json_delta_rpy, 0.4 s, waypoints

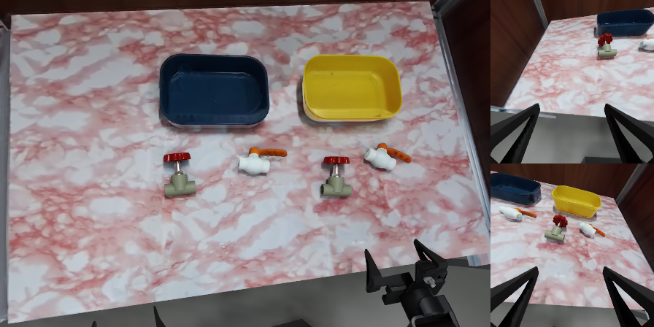R 607 -270 118, 84 -10 -53, -2 -99 16, 99. L 599 257 117, 82 6 -57, -1 -99 -12, 99. Base. Camera 710 95 791, 19 -16 -97, -21 -97 12

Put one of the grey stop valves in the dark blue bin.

{"right": {"position": {"x": -0.1, "y": 0.0, "z": -0.2}}, "left": {"position": {"x": -0.1, "y": 0.0, "z": -0.2}, "rotation": {"roll": -0.1, "pitch": 0.1, "yaw": 0.0}}, "base": {"forward": 20.1, "left": -1.8, "turn_left": 0.6}}
